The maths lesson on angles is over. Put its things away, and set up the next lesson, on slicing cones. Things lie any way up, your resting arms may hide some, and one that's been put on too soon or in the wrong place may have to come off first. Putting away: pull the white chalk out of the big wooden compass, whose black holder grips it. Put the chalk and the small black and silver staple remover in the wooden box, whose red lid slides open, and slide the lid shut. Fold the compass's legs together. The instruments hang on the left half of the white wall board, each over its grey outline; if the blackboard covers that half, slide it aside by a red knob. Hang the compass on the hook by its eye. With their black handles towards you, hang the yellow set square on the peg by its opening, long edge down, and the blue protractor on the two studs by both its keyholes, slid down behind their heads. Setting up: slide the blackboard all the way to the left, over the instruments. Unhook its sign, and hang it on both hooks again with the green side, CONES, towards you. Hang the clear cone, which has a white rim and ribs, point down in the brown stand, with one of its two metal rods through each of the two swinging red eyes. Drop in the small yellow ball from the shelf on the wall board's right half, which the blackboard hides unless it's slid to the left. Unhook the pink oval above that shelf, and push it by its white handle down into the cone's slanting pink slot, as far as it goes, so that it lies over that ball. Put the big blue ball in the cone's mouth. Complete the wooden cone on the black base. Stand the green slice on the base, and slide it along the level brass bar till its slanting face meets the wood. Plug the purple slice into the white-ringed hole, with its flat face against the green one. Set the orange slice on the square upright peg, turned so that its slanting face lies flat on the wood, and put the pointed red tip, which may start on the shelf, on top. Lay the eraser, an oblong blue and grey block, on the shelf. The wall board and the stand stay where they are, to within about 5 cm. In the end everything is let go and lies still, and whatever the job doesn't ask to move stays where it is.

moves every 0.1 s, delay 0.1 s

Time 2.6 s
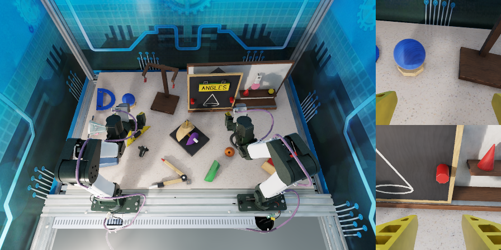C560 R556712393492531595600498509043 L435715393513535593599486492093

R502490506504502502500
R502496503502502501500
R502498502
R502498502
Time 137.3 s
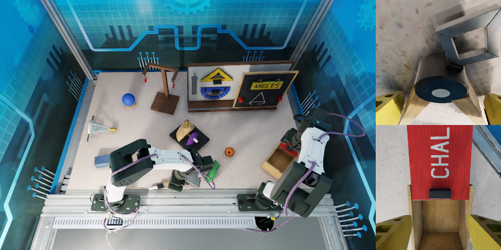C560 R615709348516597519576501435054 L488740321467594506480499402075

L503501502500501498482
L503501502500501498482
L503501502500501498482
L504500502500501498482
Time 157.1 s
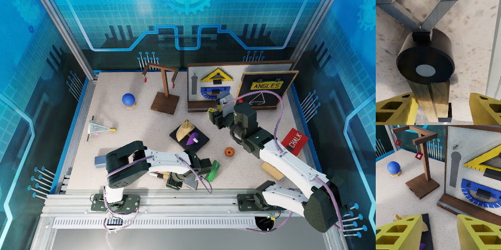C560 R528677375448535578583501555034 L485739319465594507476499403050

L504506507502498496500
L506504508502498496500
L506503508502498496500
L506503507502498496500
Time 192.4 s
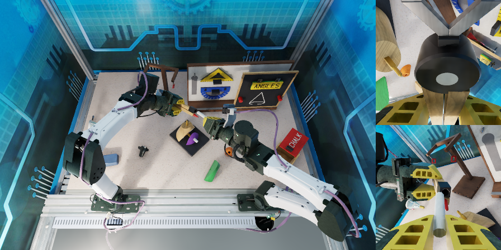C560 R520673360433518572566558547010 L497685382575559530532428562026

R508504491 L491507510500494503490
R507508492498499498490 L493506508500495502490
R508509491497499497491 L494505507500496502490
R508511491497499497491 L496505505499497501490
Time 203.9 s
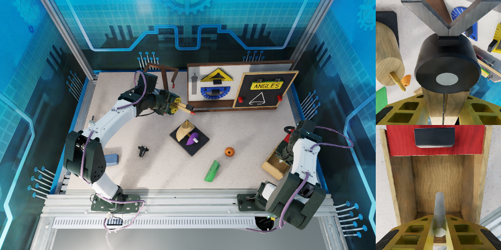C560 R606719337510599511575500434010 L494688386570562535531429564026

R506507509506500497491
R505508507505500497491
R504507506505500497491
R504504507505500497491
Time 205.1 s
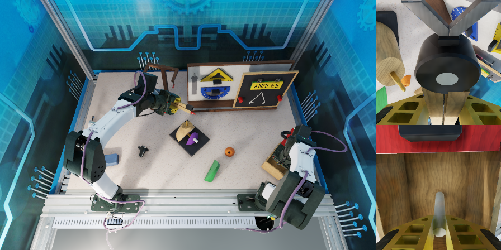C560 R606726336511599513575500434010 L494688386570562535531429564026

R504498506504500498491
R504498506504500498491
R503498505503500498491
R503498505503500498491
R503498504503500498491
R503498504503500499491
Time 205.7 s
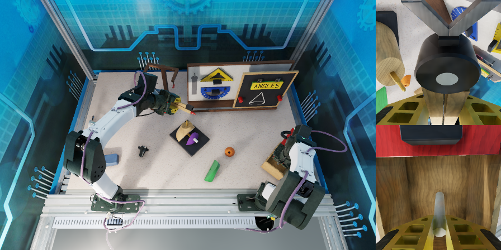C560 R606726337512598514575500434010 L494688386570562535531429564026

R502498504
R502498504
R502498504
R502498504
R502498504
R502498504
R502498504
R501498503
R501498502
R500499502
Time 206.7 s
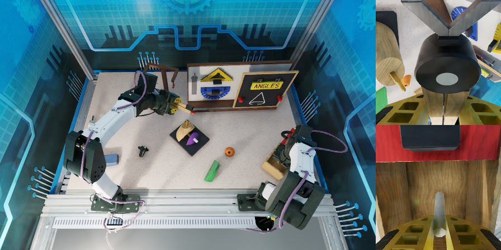C560 R607725337513598515575501434010 L494688386570562535531429564026

hold
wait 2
R497500498499500501514 L498498498502500506490
R496501496498500502507 L497495496503501511490
R494494493496500503500 L498478505513501516490
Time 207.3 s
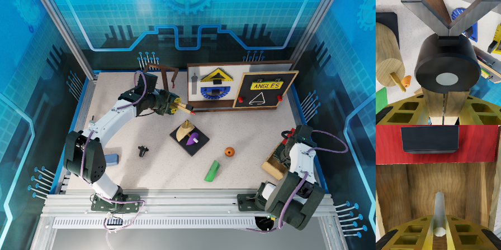C560 R607725338513598516575501434011 L493688386570562535531430564026

R493486491494500504500 L503459514522503518490
R495479495496500503500 L507452522530504521490
R499472502 L506458525532503524490
R501474504500500500500 L505476523530502527490
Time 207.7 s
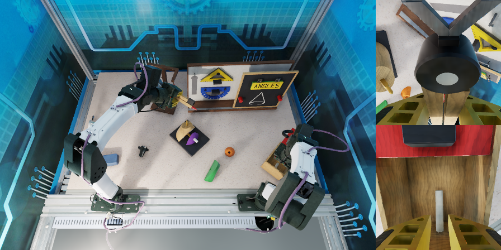C560 R607722337512598514575500434017 L495677390561564547544424548026

R500477503 L504488522529501529490
R498486499 L504495522528501530490
R498489498 L505494524530500530490
R498492498 L507490527532500530490
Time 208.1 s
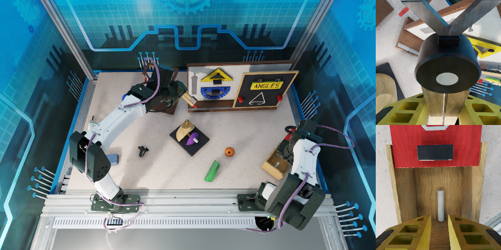C560 R608718339513598515575501434017 L497676393547566558563428531026

R498493498 L508486528533499529490
R498492500 L508488528532498529490
R499492500 L508491528531497530490
R499492500 L509498526529496529490
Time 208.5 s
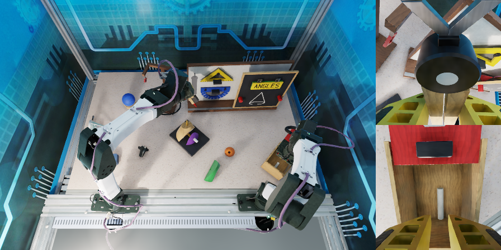C560 R607718338512598514575500434017 L501677399529559575584446511026

R499492500 L509505524526495529490
R499492500 L508513520521495526490
R499492500 L507518517518495523490
R499492500 L503512515516494518490
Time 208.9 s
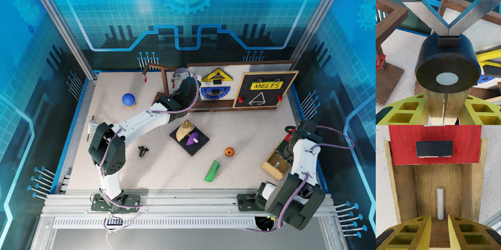C560 R607718338512598514575500434017 L506683405514549586595469502026

R499492500 L501505513516494514490
R499492500 L502507513515494513490
R499492500 L504513512515494513490
R499492500 L506532511511495514490
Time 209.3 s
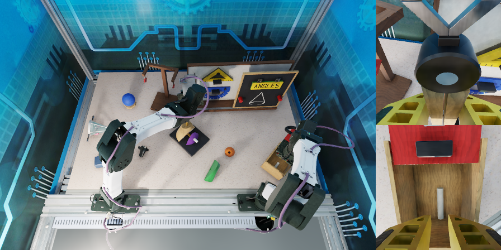C560 R607718338512598514575500434017 L507688408504541591599484503026

R499492500 L507546508507497516490
R500494500 L504536515505497512490
R499497499 L501519523505497508490
L498498525506496503490
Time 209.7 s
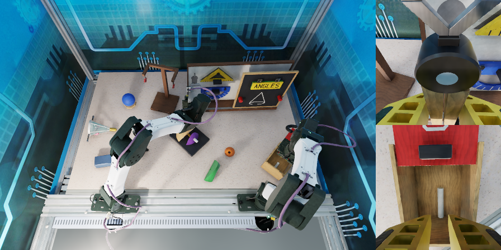C560 R607716338512598514575500434017 L509705411498539592600498503026

L498484525507496500490
L497478522507496498490
L498480516506496498490
L499486511505497499490
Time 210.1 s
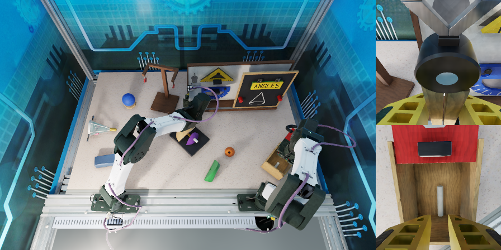C560 R607716338512598514575500434017 L508706414497538593600500503026

L500489508504498500490
L499490508504498500490
L499490508504497500490
L499491508504497500490
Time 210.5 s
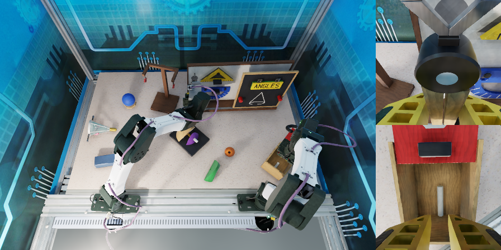C560 R607716338512598514575500434017 L508705415497537593600500503026

L499491508504497500490
L499491508504497500490
L499491508504497500490
L499490508504497500490
L499490508504497500490
L499491507503498500490
L499491506503498500490
L499491506503498500490
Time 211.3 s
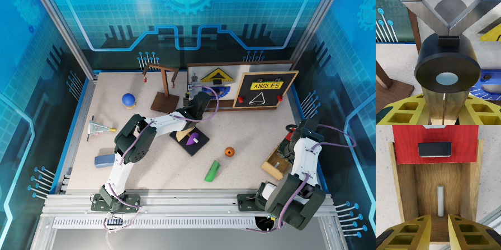C560 R607716338512598514575500434017 L509705416496536593600500504026

L498491506503498500490
L499491506503498499490
L499491506503498499490
L498491506503498499490
L498491506503498499490
L498492506503498499490
L498492506502498500490
L498492505502498500490
L498492505502498500490
L498492505502498500490
L498492505502498500490
L498492505502498500490
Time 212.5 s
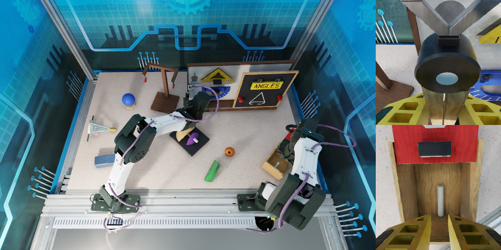C560 R607716338512598513575500434017 L509704416497536593600500504026

L498494505
L497497503
L498501502
L499502501
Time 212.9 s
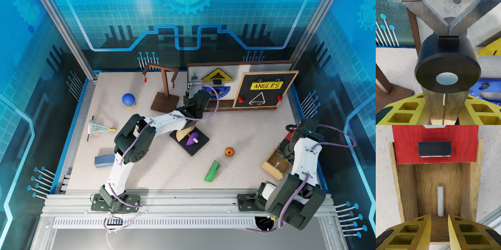C560 R607716338512598513575500434017 L509702417496534594600499505026

L499502501
L499502501
hold
hold
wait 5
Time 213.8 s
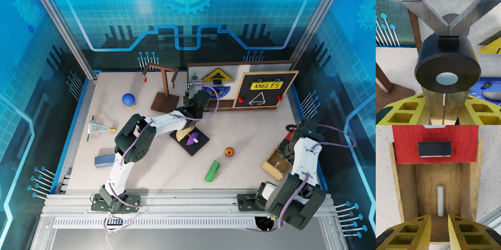C560 R607716338512598513575500434017 L508703417495534594600500505026

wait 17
L502500498
L505499496500501499490
L506498495
L506499495
L506498495
L505498496
L505499496
L504499497
L504499496
L504499496
L505499496
L504499496
L504499496
L504499496
L504499496
L504499496
L504499497
L504499497
L503499497
L503500497
L503500497
L503499497
L502500497
L502500498
L502500498
L502500498
L502500498
L502499498
L502499498
L502500498
L502499498
L501499498
L501499498
hold
hold
L502501502500501499490
L503502504
L504503507499502499490
L504504507
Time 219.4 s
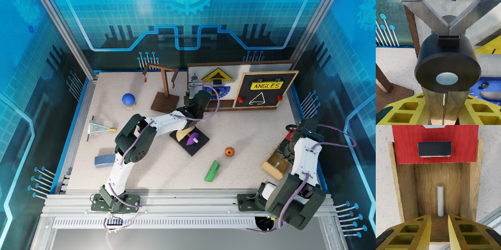C560 R607716338512598513575500434017 L509702417495534594600499505026

L502507509
L502509509
L502509508498503501490
L501509507498503501490
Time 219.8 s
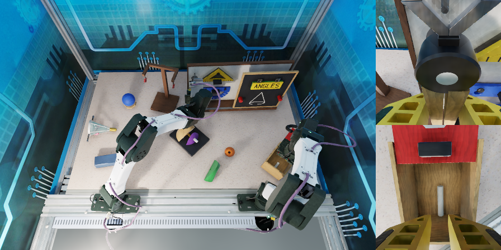C560 R607716338512598513575500434017 L510701418496533594600498505026

L500508506498502501490
L500508506498502501490
L499508505498502501490
L499508505498502501490
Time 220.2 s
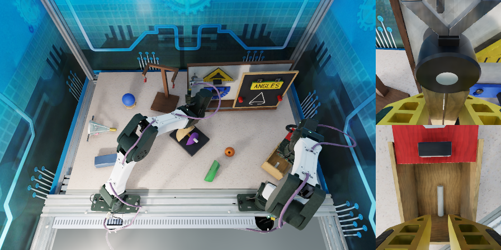C560 R607716338512598513575500434017 L511701419496533594600498505026

L499508505498502501490
L499508505498502501490
L499508505498502501490
L499508505498502501490
L499507504
L499505503
L500502501
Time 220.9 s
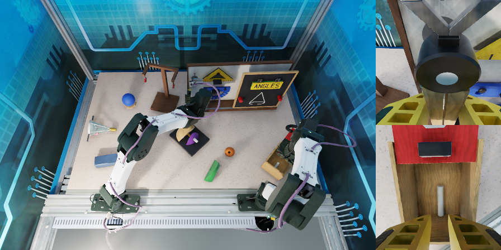C560 R607716338512598513575500434017 L510703420496534594600498504026

hold
hold
L500501501
L499502501498501501490
L498501503
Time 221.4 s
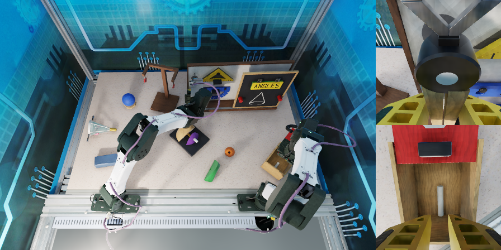C560 R607716338512598513575500434017 L510703420497535594600498504026

L498500505
L498499507
L499500507
L499502506
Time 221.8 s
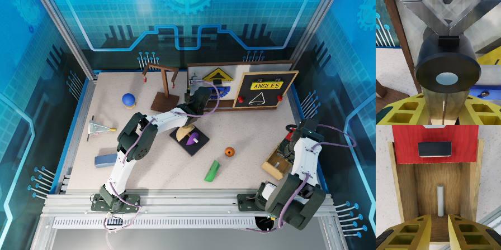C560 R607716338512598513575500434017 L510703421497535593600498504026

L500502505
L500502505
L500501506
L500500507
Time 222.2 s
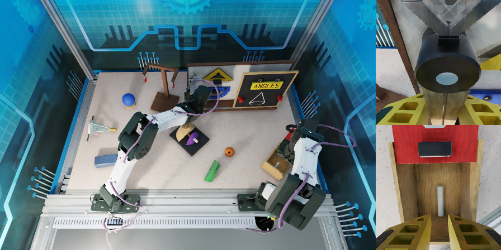C560 R607716338512598513575500434017 L510703423497536593600498504026

L499500509
L499500507
L499500504
hold
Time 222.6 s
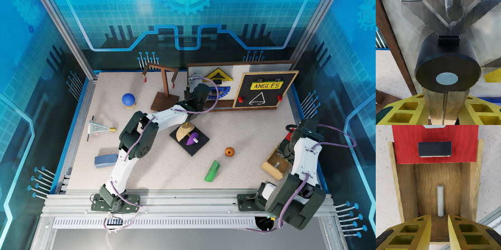C560 R607716338512598513575500434017 L509703425497536593600498504026

hold
hold
L501502500499499500490
L500503500
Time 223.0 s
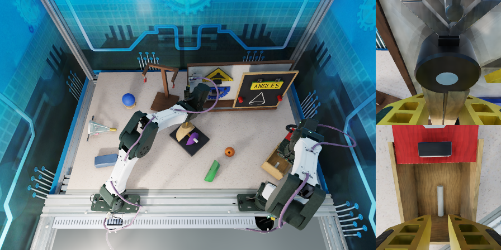C560 R607716338512598513575500434017 L509703425497536593600499503026

L500505499
L499506498498499500490
L499505498
L499504498
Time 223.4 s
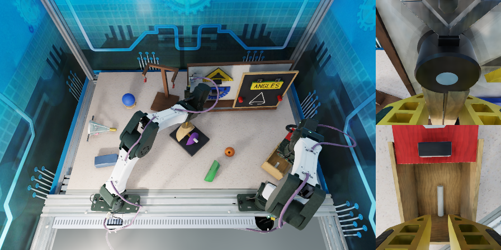C560 R607716338512598513575500434017 L510704425497537593600500503026

L500502499
L500502498
L500502498
L500502499
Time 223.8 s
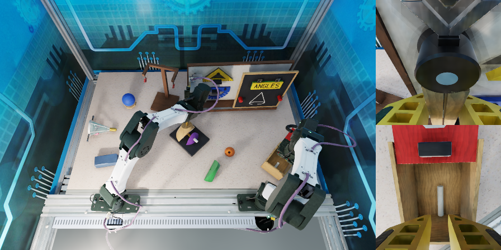C560 R607716338512598513575500434017 L510704425497538593600501503026

L500502499
L500502499
L500502499
L500502499
L500502499
L500502499
L500502499
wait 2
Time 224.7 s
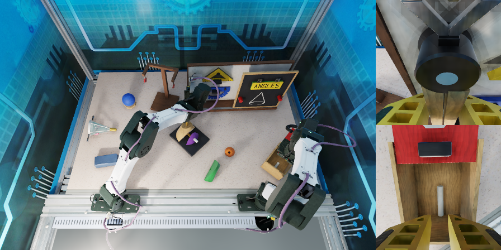C560 R607716338512598513575500434017 L509704425496538592600500504026

hold
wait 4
L499501499500500500518
L499501499500500500518
L499496490501499500513
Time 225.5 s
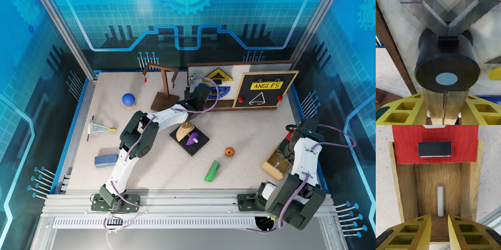C560 R607716338512598513575500434017 L509705425496538592600499504036

L499492482
L496494469497499502500
L494491459495499504500
L497468454493500504500
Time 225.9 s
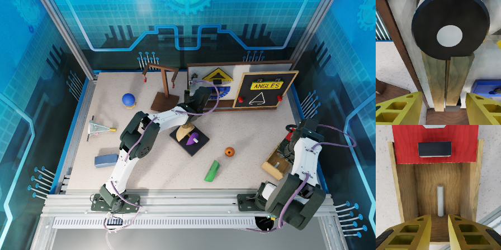C560 R607716338512598513575500434017 L509710421496542591600502504042

L498450455491500503500
L500435462491501501522
L502427469492501500522
L497439472490502500511
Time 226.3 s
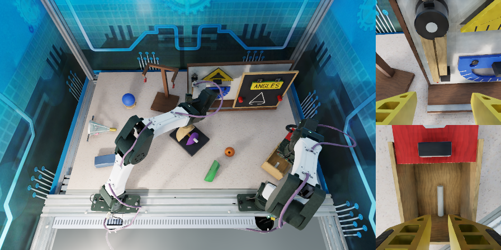C560 R607716338512598513575500434017 L512700410496550586600505501058

L492457470487503502500
L486476465481506504500
L484484461478508505500
L472485456473509504500
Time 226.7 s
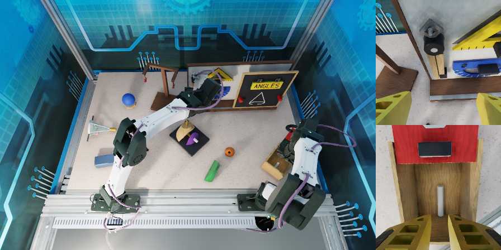C560 R607716338512598513575500434017 L513689405498559580600506498064

L460483452470510503500
L445485445468510503500
L433489443467508504500
L433493440468508505500
